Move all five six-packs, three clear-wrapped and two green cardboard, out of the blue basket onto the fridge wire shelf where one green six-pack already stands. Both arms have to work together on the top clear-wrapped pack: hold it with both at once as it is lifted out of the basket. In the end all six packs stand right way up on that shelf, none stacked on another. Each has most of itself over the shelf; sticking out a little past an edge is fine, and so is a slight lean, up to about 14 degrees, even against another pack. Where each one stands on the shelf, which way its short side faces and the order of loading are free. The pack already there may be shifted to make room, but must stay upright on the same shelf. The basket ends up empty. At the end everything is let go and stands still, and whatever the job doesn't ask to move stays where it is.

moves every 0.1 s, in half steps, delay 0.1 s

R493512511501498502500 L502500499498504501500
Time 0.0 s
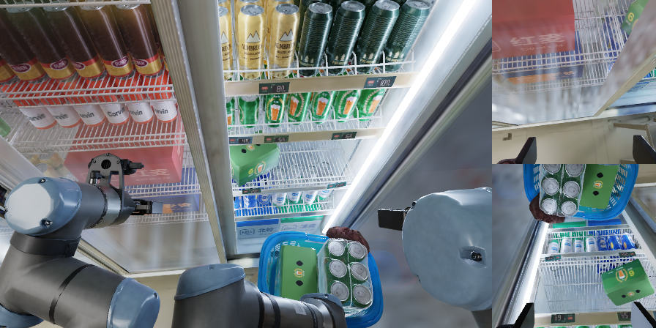C553 R570603300499587549400500499088 L436645326501589545600500497087

R489524521501498504500 L503498497497508503500
R473552548503494509500 L508496493494516507500
R461576572506492515500 L511494489491524510500
R448600594509490518500 L514492486488532513500
R438616608510488522500 L517492483486538514500
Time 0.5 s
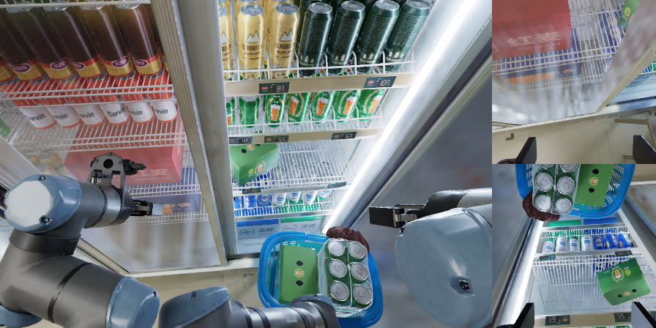C553 R568608304495587549400496497088 L436644325501590543600502492087

R431628618511488524500 L519494482486542514500
R426634622512488526500 L521494482486544514500
R425636624512488526500 L521498482486546514500
R425638624512486526500 L521498482486546514500
R425640624514486525500 L521500482486548514500
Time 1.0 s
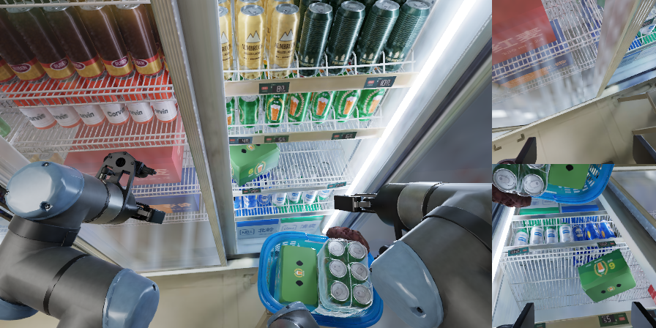C553 R559627322482583554402485490088 L439643322503593536595508470087

R424640622514486525500 L522502483485548512500
R424640622514486527500 L522504483485548512500
R423640620514488527500 L522506483486548509500
R423640620514488527500 L522506483486550509500
R422640618514488527500 L522508483488550509500
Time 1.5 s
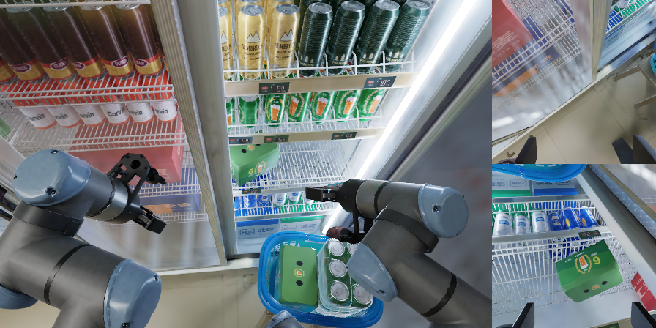C553 R549647340468575558405473482088 L442644320505596528584511447087

R424640618515488524500 L522508483488550509500
R424640618515488524500 L522508483488552507500
R424638618515488524500 L522510483488552507500
R424638618516488526500 L523510481488554507500
R422638618516488526500 L523512481489556504500
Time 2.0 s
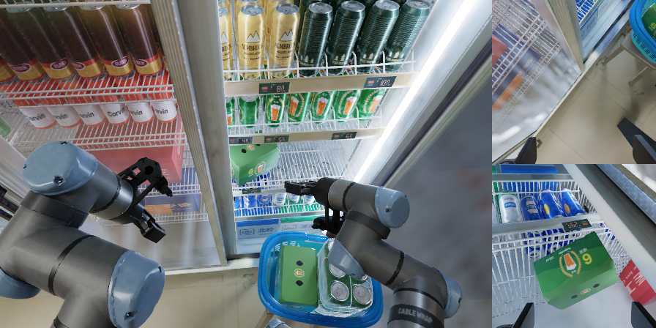C553 R538668359455566561411463474088 L445645317507598520567510426087

R422638618516488526500 L525512480489556504500
R422636618517488523500 L525514480488560502500
R423634620517488523500 L527514479488562502500
R422628618517490522500 L527516479487566500500
R424622618517490522500 L528516479487570500500
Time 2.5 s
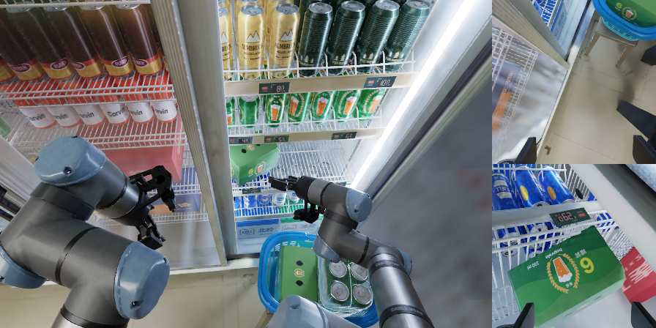C553 R527688377444554563418455465088 L448647314510599511542506409087

R435600601513492519500 L525514480489562500500
R445582582510494515500 L523512483491554499500
R463556554506496511500 L517508487493538498500
R477534534504496505500 L510506492496524500500
R487518518 L507502495497514499500
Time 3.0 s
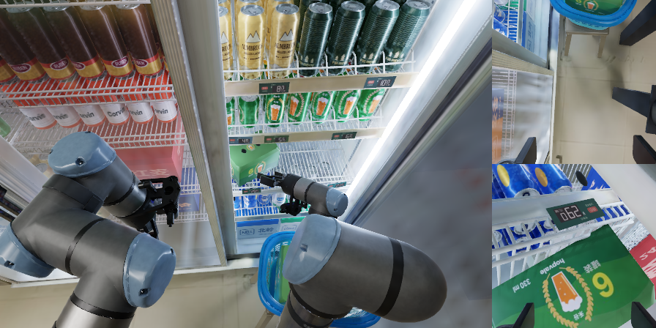C553 R518702392437544564423450459088 L452649311512599503513501401087

R493508509 L504500499498508501500
R498504505
hold
hold
hold
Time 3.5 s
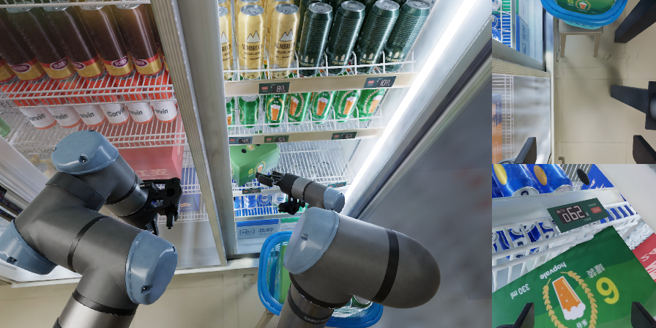C553 R517704393436544564424450458088 L452650311512599501508500400087

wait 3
R497500503 L502502499499504498500
R496498508 L503504497499510498500
R491496516 L508506493497520497500
R486496526 L513510489494530496500
R483496530 L515512488494534496500
R482494532 L515512488494536496500
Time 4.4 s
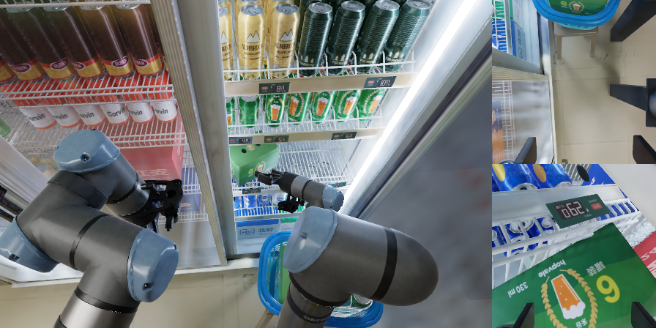C553 R516704395436543564424450458088 L453650310513599499501499400087

R482494532 L513510489494532496500
R483494530 L511508489496530495500
R483494530500502500500 L511508489496528495500
R483494530 L511506489496526495500
R482492532500508500500 L511506489496526495500
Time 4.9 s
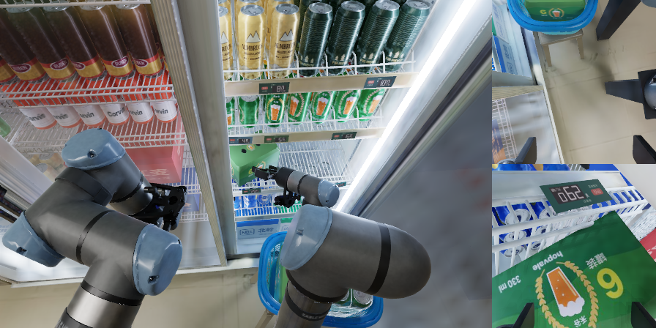C553 R514703400436543564424450458088 L455651309515599494484497401087

R480492537500510500500 L509506490496526495500
R479492540500514500500 L511506489496528495500
R477490543500518500500 L511506489496528495500
R481492535500516500500 L508506493497522497500
R481492535498516501500 L508506493497520497500
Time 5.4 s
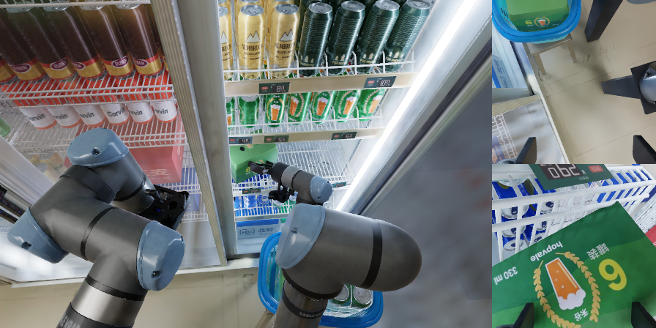C553 R511701405440543567422450462088 L457652307516598490470495405087

R481492535500516500500 L510506492497520497500
R482492532500514500500 L508506493499518496500
R482492537500514500500 L510506492498520494500
R482494539500512500500 L510506492498522494500
R481494541500512500500 L510508492496522495500
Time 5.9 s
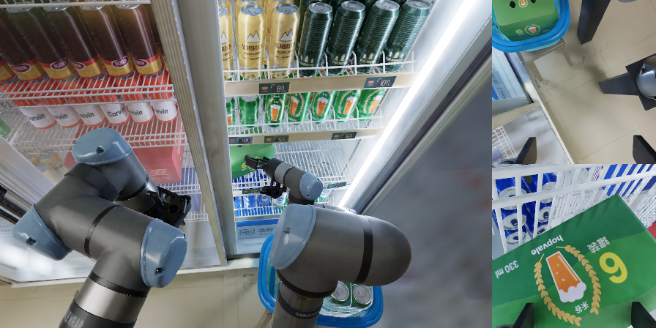C553 R508700410445543571419450468088 L458653306517598488460495408087

R482494543500512500500 L510508492496524495500
R483494545500514500500 L510508492496524495500
R483494547500514500500 L512506491498524494500
R486494537498510501500 L509504495498518494500
R486494537498510501500 L509504495498518494500
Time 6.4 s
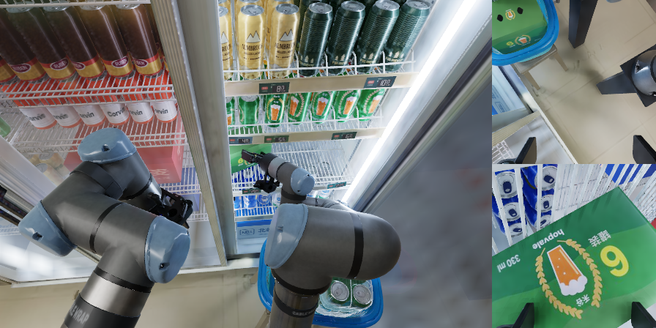C553 R505699417450543575417450473088 L459654305517597484449495414087

R486496537498510501500 L508504493498516494500
R484496542498510501500 L508506493498518494500
R484494542498510501500 L506504493499514496500
R484494544500510500500 L506506493499516496500
R484496544500510500500 L508506493496516495500
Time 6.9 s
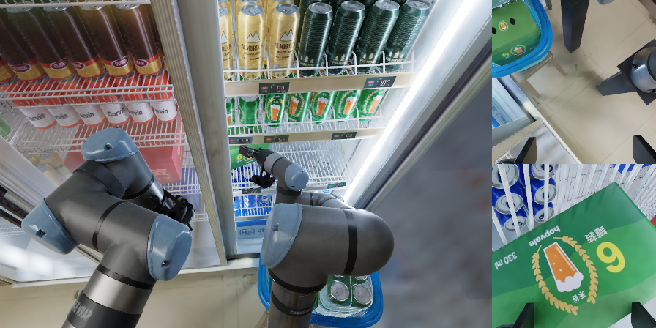C553 R504698421453543577416450477088 L461655305518597482442496419087

R482494556500512500500 L508506493496518495500
R482494549498510501500 L505504492497514497500
R481492563500512500500 L505504492498514494500
R481494558498510501500 L505502492498516494500
R484494555500510500500 L505502492498518494500
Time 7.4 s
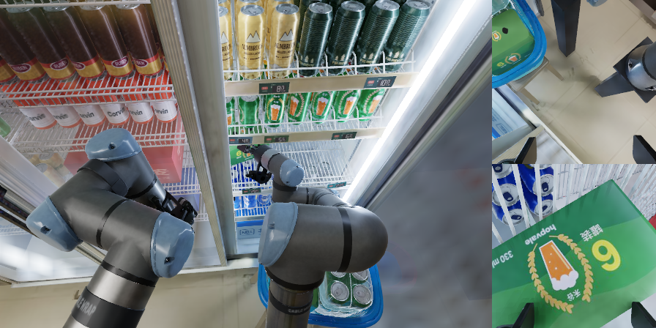C553 R502697426456543578416450480088 L461655303519596479435496424087

R483494553500510500500 L504504492499514496500
R485494551500508500500 L504504492498514494500
R485496552500508500500 L505504492498516494500
R484494566500510500500 L507504491498518494500
R483494553501508502500 L506504493498514494500
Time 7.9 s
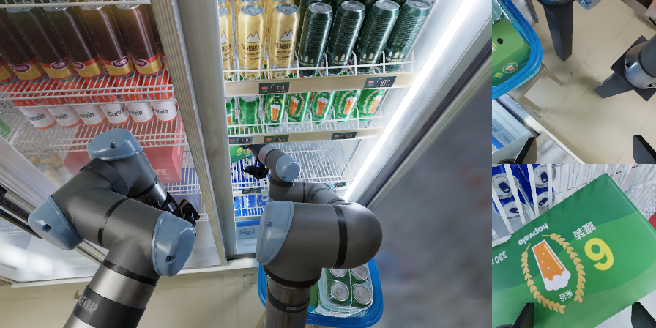C553 R501696432458543580415450483088 L462656302520595476429497430087

R485494546501506502500 L505504492498514494500
R488494543 L505504492498516494500
R488492549498506501500 L505506492497518493500
R487492541 L503504490498516494500
R489492538 L505504490498516494500
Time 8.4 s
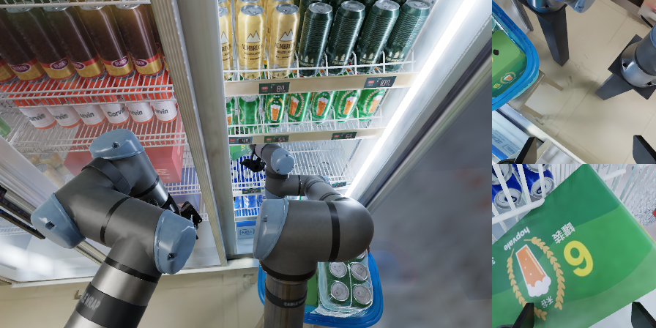C553 R500695439461543581415450486088 L463656301520594474423499436087

R489494538500504500500 L505504490498518494500
R490494542 L507506489497518493500
R489496534 L505504490498516494500
R500500500 L500500500500500500500
R500500500 L500500500500500500500
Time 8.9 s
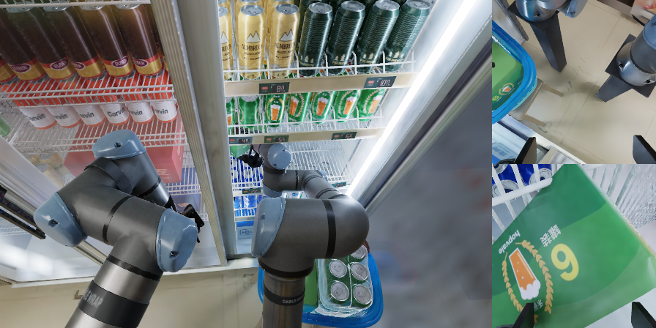C553 R499695443462544582414450487088 L464657300521594471418501443087

hold
hold
hold
hold
hold
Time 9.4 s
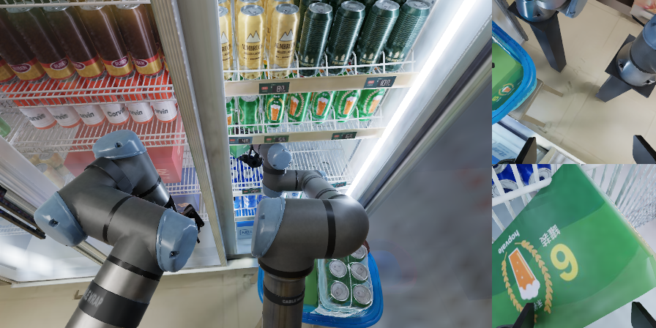C553 R499695443463543582414450487088 L464657300521594471418501443087

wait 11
R502502493 L499502498499502498500
R501502487 L501504497499506498500
R506502470 L502510495500512494500
R509502454 L505518490499518492500
R515502432 L506526487500524489500
R522506415 L507530485501528485500
R533522405501496491500 L509538479501538480500
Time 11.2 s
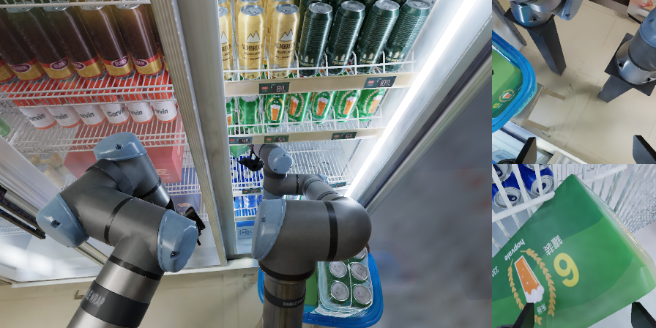C553 R500696438463543582414450487088 L464658299522593470414504449087

R543538397503492484500 L512544474502546476500
R548566422506484470500 L516554468501554470500
R549590448508478459500 L519562465502562465500
R539588479509478456500 L518558468503556467500
R530584500509480460500 L515552471501550470500
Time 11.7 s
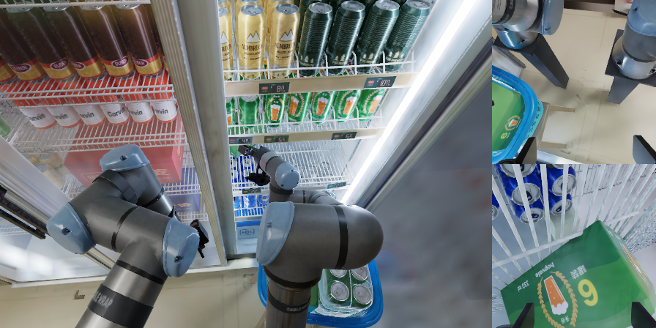C553 R506703426463546581410460482088 L466665295526590465406516471087

R519562506505486473500 L511536479501534478500
R511540507502490482500 L508522486501520487500
R508520505501496491500 L504512492499510492500
R505510502 L503508497499504496500
R503506501 L502504499
